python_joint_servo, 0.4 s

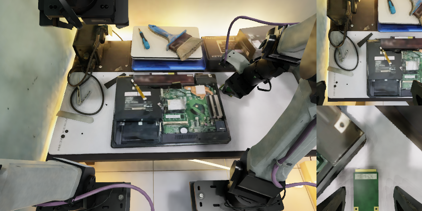R joints -21 103 53 -28 -22 -62, 331 -236 27, 31 29 -91, 69 -72 1, 52. L joints -17 74 91 -80 -8 -15, 267 125 310, 46 0 -89, 1 -100 0, 90. Camera -82 16 563, 54 -2 -84, -2 -100 1
right.servo_j([-0.360, 1.792, 0.922, -0.491, -0.389, -1.079])
right.gripper.move(0.052)
left.servo_j([-0.288, 1.293, 1.580, -1.397, -0.135, -0.263])
left.gripper.move(0.090)

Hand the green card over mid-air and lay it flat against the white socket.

right.servo_j([-0.359, 1.808, 0.911, -0.481, -0.386, -1.071])
